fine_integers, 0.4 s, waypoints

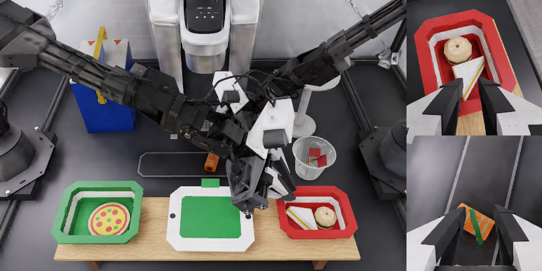R 26 -21 83, -17 69 -70, 97 26 3, 25. L -177 -134 180, -20 -76 -62, -97 25 0, 14. Camera -497 0 668, 68 1 -74, 0 -100 -1
2638,-2069,8326,-14783,-19521,-6521,2532,-17682,-13436,17979,14254,-18487,6956,1405

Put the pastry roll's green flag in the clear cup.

2339,-2413,7532,-14795,-19638,-6252,2642,-17670,-13455,17970,14255,-18491,6955,1366
